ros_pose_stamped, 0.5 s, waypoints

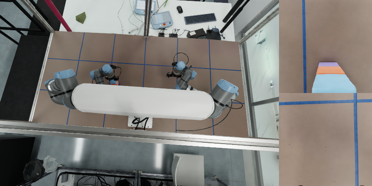R 397 -314 162, 0 0 -100, -1 -100 0, 88. L 322 315 171, 0 0 -100, -2 -100 0, 55. Camera -155 11 1621, 24 1 -97, 6 -100 0
right_pose: {position: {x: 0.3968, y: -0.3140, z: 0.1621}, orientation: {x: 1.000, y: -0.005, z: 0.000, w: 0.000}}
right_gripper: {position: 0.0875}
left_pose: {position: {x: 0.3220, y: 0.3146, z: 0.1708}, orientation: {x: 1.000, y: -0.009, z: 0.000, w: 0.002}}
left_gripper: {position: 0.0546}

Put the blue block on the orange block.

right_pose: {position: {x: 0.3969, y: -0.3141, z: 0.1620}, orientation: {x: 1.000, y: -0.006, z: 0.000, w: 0.001}}
right_gripper: {position: 0.0878}
left_pose: {position: {x: 0.3215, y: 0.3148, z: 0.1720}, orientation: {x: 1.000, y: -0.008, z: 0.000, w: 0.000}}
left_gripper: {position: 0.0878}
